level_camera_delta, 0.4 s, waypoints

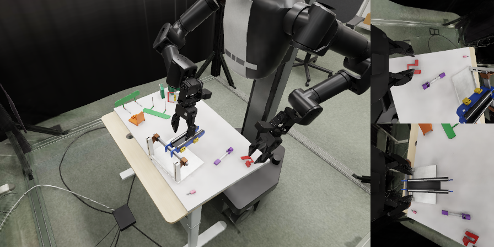R -20 812 749, -17 97 -18, 69 -1 -73, 69. L 321 918 700, -44 88 -17, -36 0 93, 43. Camera 964, 0 70 72, 100 0 0

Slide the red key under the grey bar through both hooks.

R502500500500500500501 L488521498500500501501
